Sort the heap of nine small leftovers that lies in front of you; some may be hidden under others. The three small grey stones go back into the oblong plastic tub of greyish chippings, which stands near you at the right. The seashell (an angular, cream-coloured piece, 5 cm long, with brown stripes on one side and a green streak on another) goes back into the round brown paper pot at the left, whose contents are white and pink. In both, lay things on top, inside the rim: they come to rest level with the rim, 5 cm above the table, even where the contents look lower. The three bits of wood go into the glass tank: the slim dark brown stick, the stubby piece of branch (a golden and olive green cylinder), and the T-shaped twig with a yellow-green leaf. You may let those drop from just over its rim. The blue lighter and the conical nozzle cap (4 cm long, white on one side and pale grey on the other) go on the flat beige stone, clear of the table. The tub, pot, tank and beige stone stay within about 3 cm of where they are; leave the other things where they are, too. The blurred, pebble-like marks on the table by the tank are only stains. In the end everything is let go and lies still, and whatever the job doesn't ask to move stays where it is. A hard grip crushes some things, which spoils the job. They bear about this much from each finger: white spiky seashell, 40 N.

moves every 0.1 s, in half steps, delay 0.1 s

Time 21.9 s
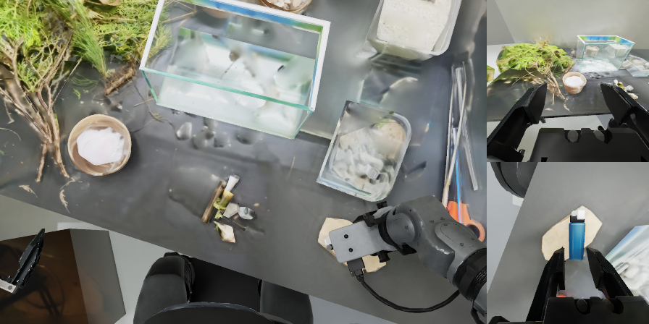C581 R554702250483598489470506595036e578624223 L429668257538526589592494462080e444676192

R563404460499498504514
R562406462500498506500
R534438477500498506500
R511472491
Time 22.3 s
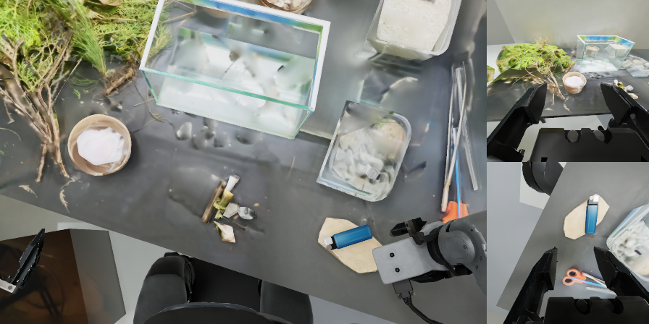C581 R565688244483598488470507595054e575613213 L429668257538526589592494462080e444676192

R496494502
R499496504
R499496504
R499496504
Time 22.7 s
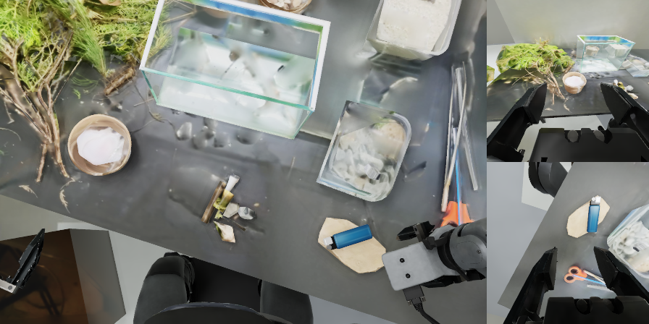C581 R566684242482598487469506595054e574612211 L429668257538526589592494462080e444676192

R500498503
hold
hold
hold
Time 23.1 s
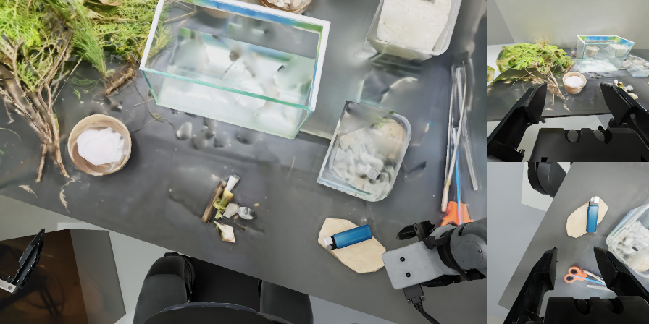C581 R566684242481597488469506595054e574612211 L429668257538526589592494462080e444676192

hold
L501500501e499500501
L507502507500504500500e499502504
L516504515501510499500e496504510
L528504523503516497500e496506516
L535506530504520498500e494508522
L545506533503524500500e494508527
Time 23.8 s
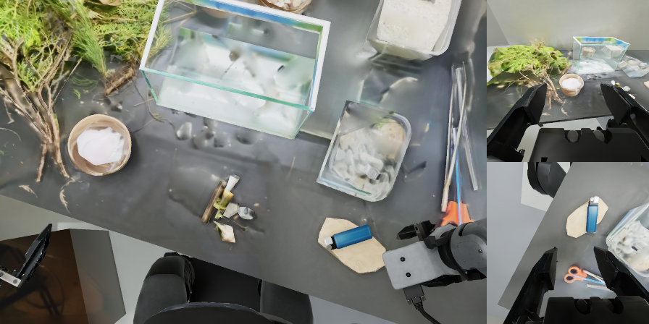C581 R566684242481597488470506595054e574612211 L432668259542524587591493458080e444677193

L557506538503530500500e493510531
L567506542504534501500e490510537
L578506542504540501500e492510541
L585506540506544503500e492508544
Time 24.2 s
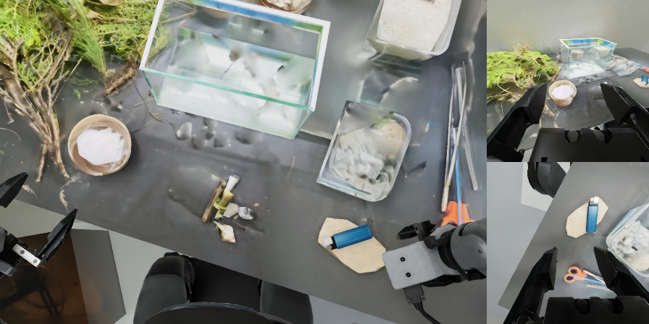C581 R566684242481597488470506595054e574612211 L442669266558521579581494442080e443678200

L595504538506548505500e492506550
L603504532506550508500e493506553
L610502525508552512500e496504555
L614504517508556515500e496500558
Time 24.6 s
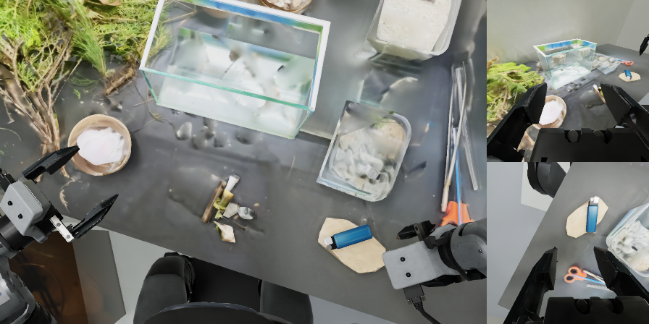C581 R566684242481597488470506595054e574612211 L458669273576520561563500422080e442680208

L616504509511558518500e496498561
L616508500511558521500e496494561
L613510489511558524500e499492561
L608514479513560528500e499488561
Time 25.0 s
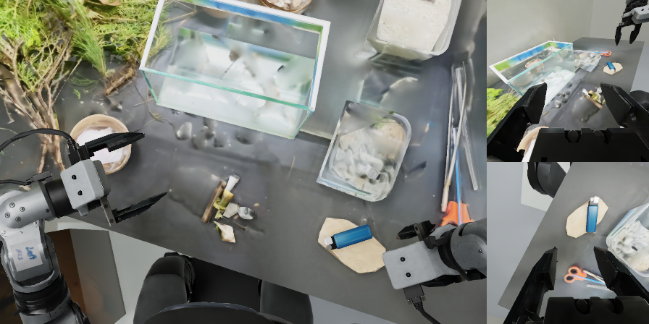C581 R566684242481597488470506595054e574612211 L477669275590526535533510406080e441679219

L602520471514558532500e501486561
L595526464516558533500e503482559
L583532459516556536500e503480557
L570536456517556537500e503478557
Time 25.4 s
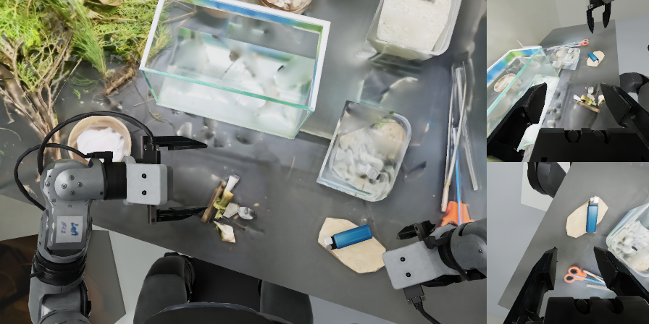C581 R566684242481597488470506595054e574612211 L494672270591541506497521402080e441677229

L557542455517552540500e504476552
L545546457517550540500e504474549
L532550459519548542500e505474545
L518552462520546540500e503472541
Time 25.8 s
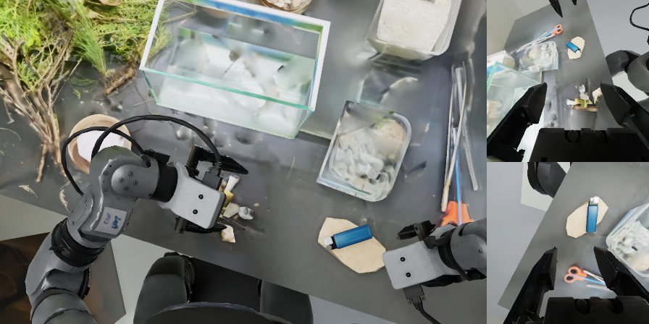C581 R566684242481597488470506595054e574612211 L504679262577561485462526411080e441673238

L507552466519542539500e503472538
L496552472519538539500e503472535
L490548478517536537500e506472532
L484544485519532536500e506474529
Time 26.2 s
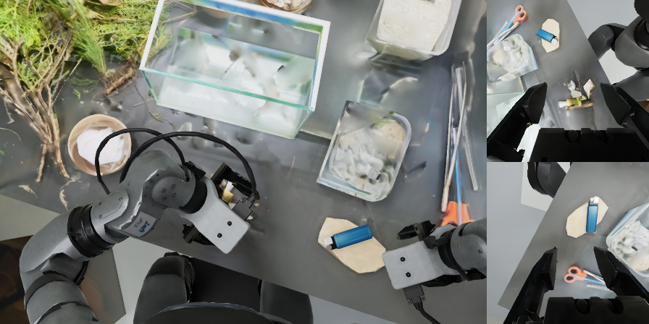C581 R566684242481597488470506595054e574612211 L504689256556579475436522426080e441668244

L480540490517528532500e504474525
L477536495517524529500e501476523
L477530498514522526500e502478521
L480522504514518521500e504480517
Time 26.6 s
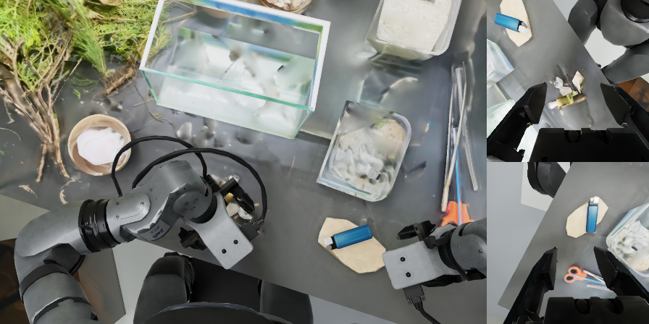C581 R566684242481597488470506595054e574612211 L501696253537589474422514439080e441664248

L482516505512514516500e503484514
L485510508510510512500e502486510
L492504509509508508500e503490508
L499498510507504504500e505494507
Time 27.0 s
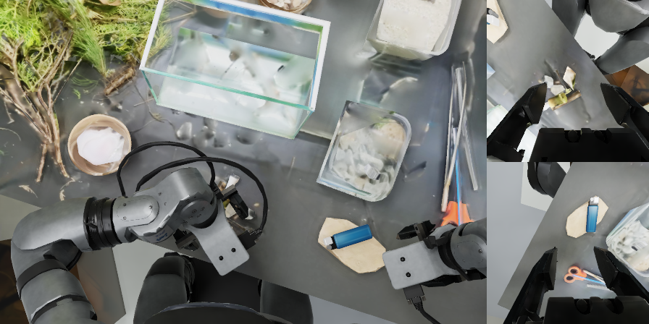C581 R566684242481597488470506595054e574612211 L497700252524594475416507447080e441662249

L502494513
L505492513
L505492513
L505492513
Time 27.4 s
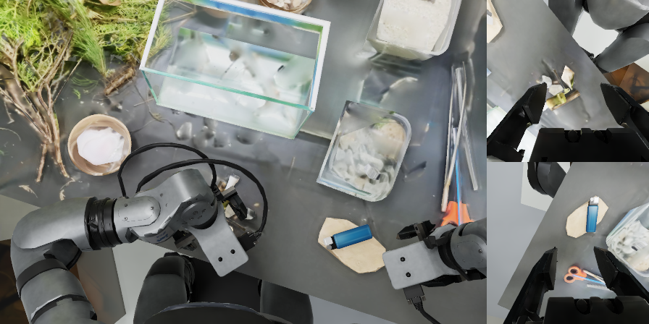C581 R566684242481597488470506595054e574612211 L497701252522594476415506448080e441662250

L505492510
L505494507
L503496506
hold
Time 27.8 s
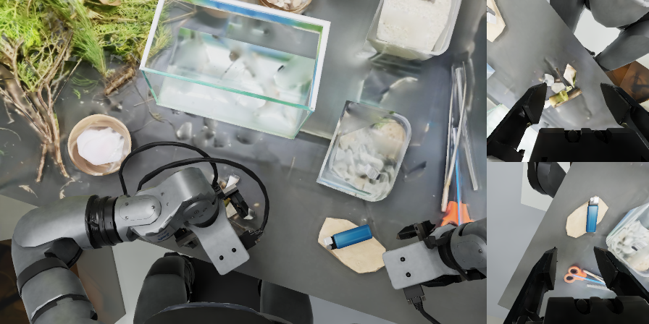C581 R566684242481597488470506595054e574612211 L497700253522595477415507448080e442661250

hold
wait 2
L503504497500506500495
L507508495500510500495
L508514494500514500490
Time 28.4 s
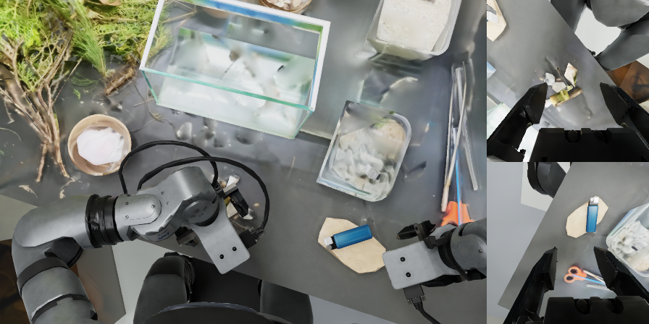C581 R566684242481597488470506595054e574612211 L497700254522595478415508448078e442661250

L510516492500514500490e506480517
L510516492500516500490e507474520
L506516487496516502490
L505526480492510500490
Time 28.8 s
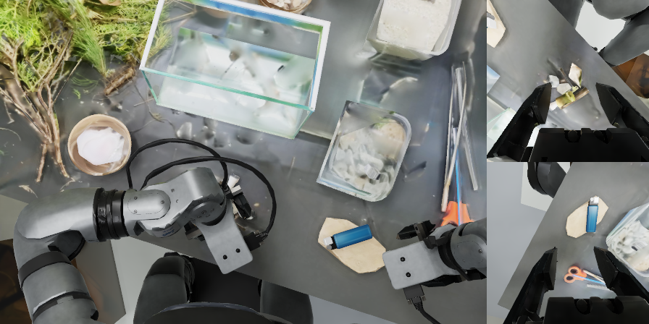C581 R566684242481597488470506595054e574612211 L499701254521596480411510456066e444659253

L505528483494504500490
L506530484496502499490e506496505
L505530488499502501490e507494507
L502528489497502503490
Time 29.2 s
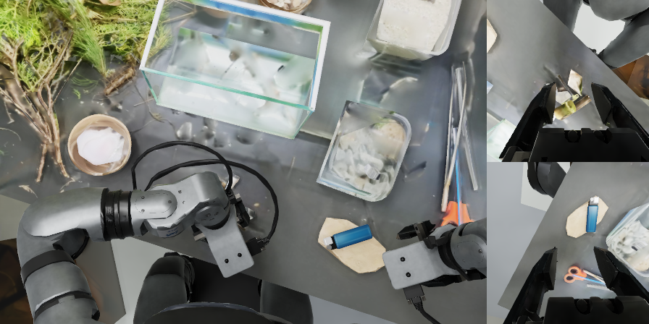C581 R566684242481597488470506595054e574612211 L501706252520595477409509459050e445659253

L499524486496498502490
L501516490497500500490
L500512492497500500494
L500508494497500500490
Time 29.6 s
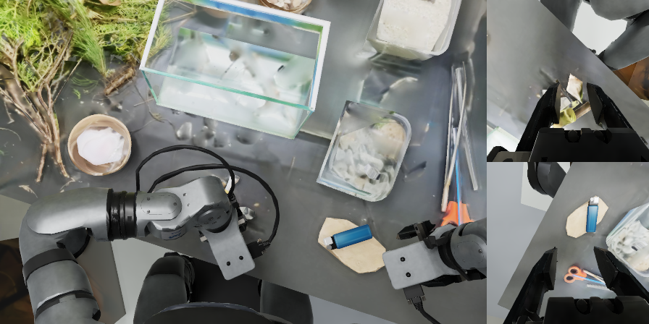C581 R566684242481597488470506595054e574612211 L501709251519595476409508459038e446659254

L500504494499500499490
L500502494499500499490
L501502496499502499490
L500502494499502501490
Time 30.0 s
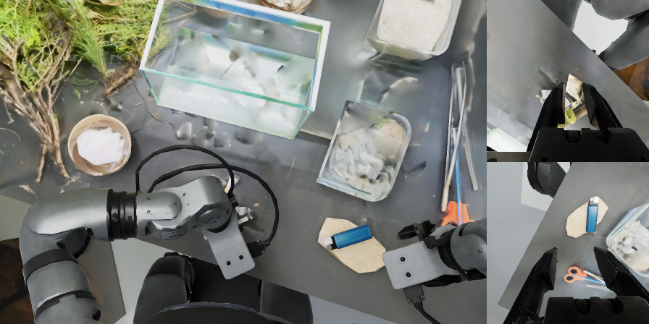C581 R566684242481597488470506595054e574612211 L501710251520595476409508459024e446659254

L501502496499502501490
L500502497499500501495
L499502499500500500495
L499458499500500500495
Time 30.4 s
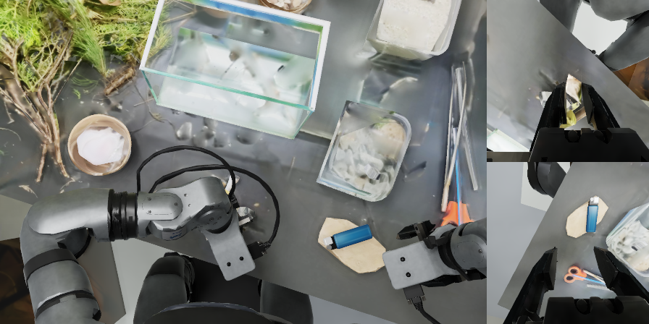C581 R566684242481597488470506595054e574612211 L501710250519595475409508459022e446659254

L499414499500500500505
L477388517490490491500e459434509
L453390533479478481500e430428488
L460428526479482484500
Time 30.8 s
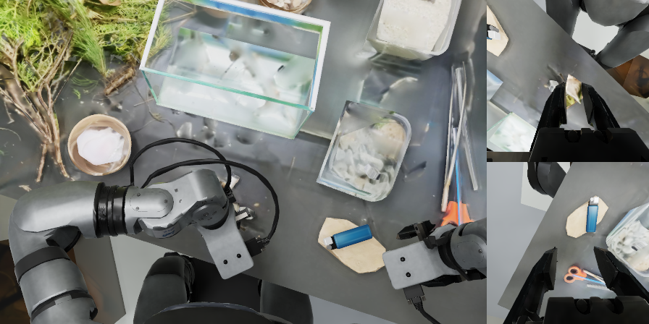C581 R566684242481597488470506595054e574612211 L497697253521595475411508456022e443653255

L496460504488496486500
L510484498497502492500
L504492501
L503492503
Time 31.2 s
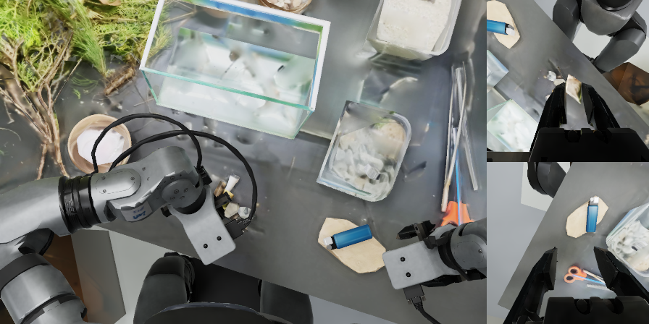C581 R566684242481597488470506595054e574612211 L494691255527591470413510451022e437648253

L503494503
L501496501
hold
hold
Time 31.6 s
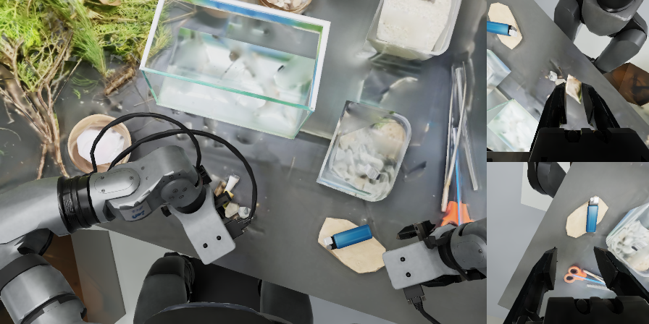C581 R566684242481597488470506595054e574612211 L495691255528591470414510451022e436648253

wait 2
L488502519499486504500e494496497
L455512564499450510500e477490484
L398522621499404518500e455480467
L334524652503370524500e442472450
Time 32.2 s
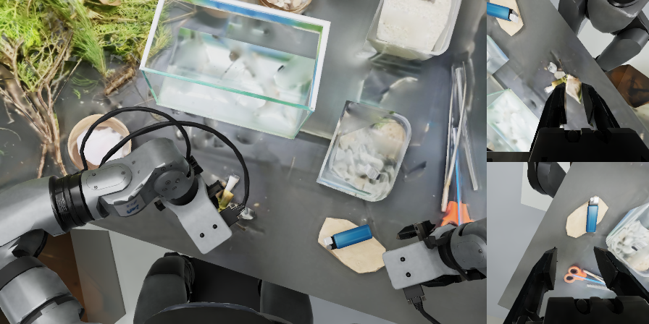C581 R566684242481597488470506595054e574612211 L490692261530592475423508437022e434647251

L292514646504360525500e444468443
L286502613508372524500e455468448
L338494568508408518500e471476463
L412494531505452510500e486488482
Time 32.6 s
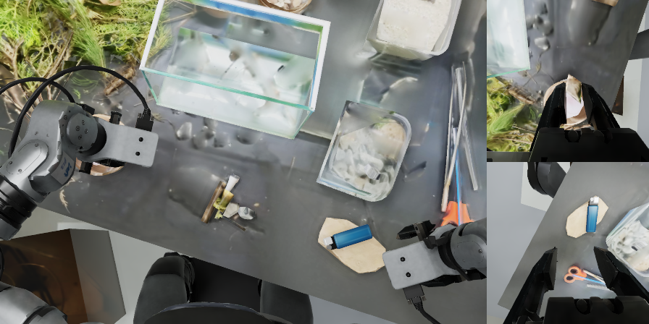C581 R566684242481597488470506595054e574612211 L457694284525597500488503401022e425642243

L469498510500482503500
L490500505
L492500503
L494500503
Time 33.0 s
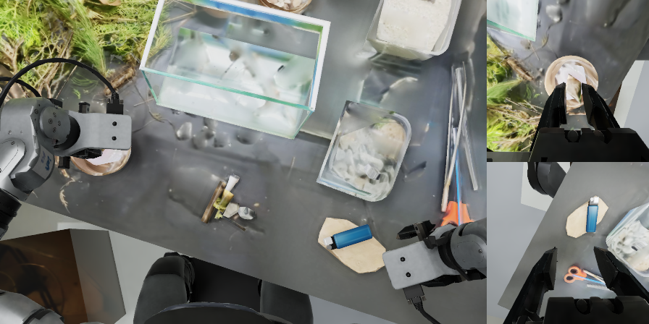C581 R566684242481597488470506595054e574612211 L450694286523597504500504400022e423640241

L496500502
hold
hold
L497510500
L499520501
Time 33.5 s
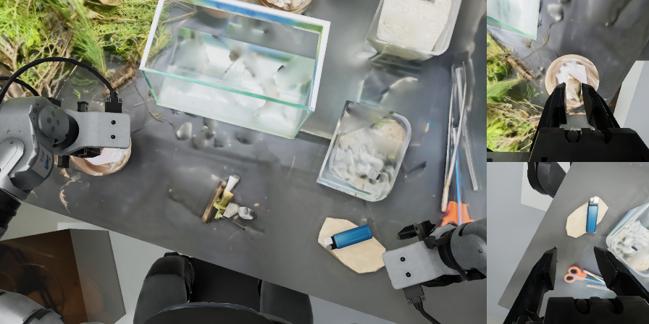C581 R566684242481597488470506595054e574612211 L450694286523597504501504400022e423640241

L500522500
L500518500
L499510499501502501514
L499506499501502501510
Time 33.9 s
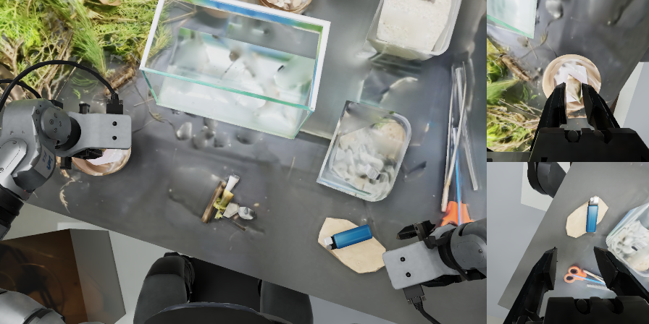C581 R566684242481597488470506595054e574612211 L450697286523597504502503400024e424642241

L499504499501502501506
L497504500
hold
hold
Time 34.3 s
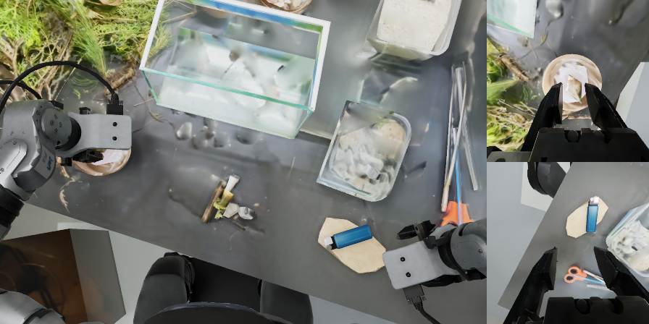C581 R566684242481597488470506595054e574612211 L450697286524597504502504400032e424642241

L499478499
L499454499
L472426483499500501523
L450412468499500499523
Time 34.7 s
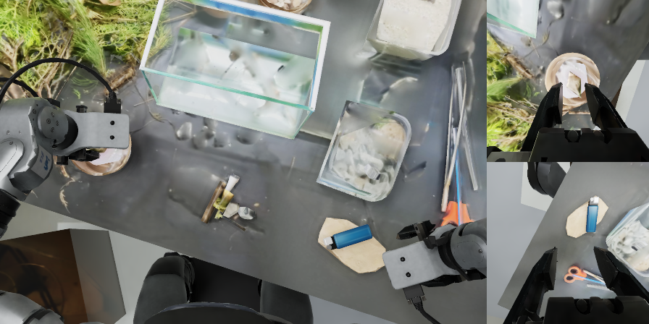C581 R566684242481597488470506595054e574612211 L448693286522597505501505400036e423639240

L437404456500500497514
L444402454500504494500
L469436472501504496500
L492470488500504494500
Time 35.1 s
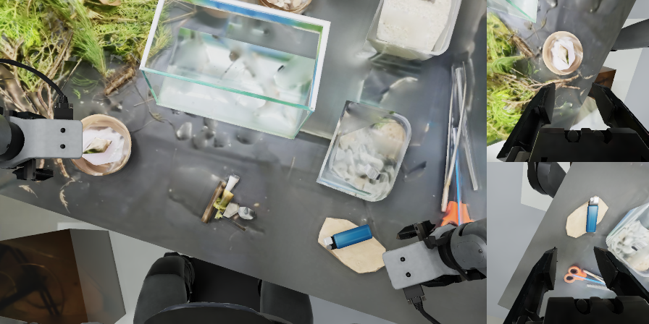C581 R566684242481597488470506595054e574612211 L437677279520598505503504400054e419631231

L504494498
L503494500
L503496500
L503496500
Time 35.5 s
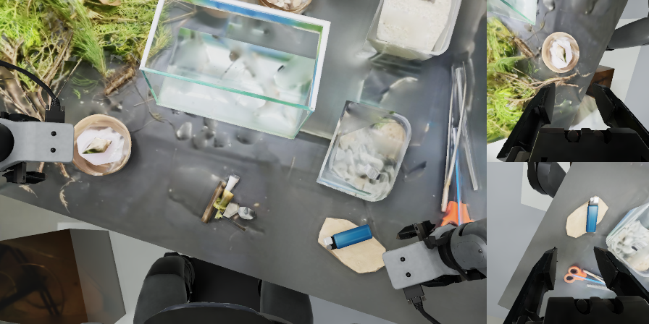C581 R566684242481597488470506595054e574612211 L436675279522598504501504400054e419630230

hold
hold
hold
hold
